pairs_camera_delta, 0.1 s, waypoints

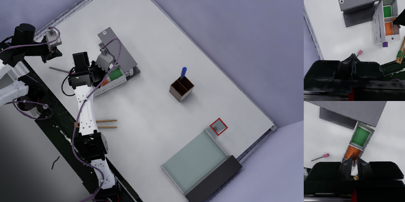R -227 -103 1278, 31 -23 92, 81 58 -13, 12. L -413 -213 1269, 71 -11 69, 36 91 -22, 0. Camera 1356, 0 -23 -97

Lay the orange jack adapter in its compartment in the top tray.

R: position x=-9 y=-10 z=-5 rotation rx=+1.6 ry=+1.5 rz=+0.2 grip=-12 | L: position x=+0 y=+0 z=+0 rotation rx=+0.1 ry=-0.3 rz=-0.4
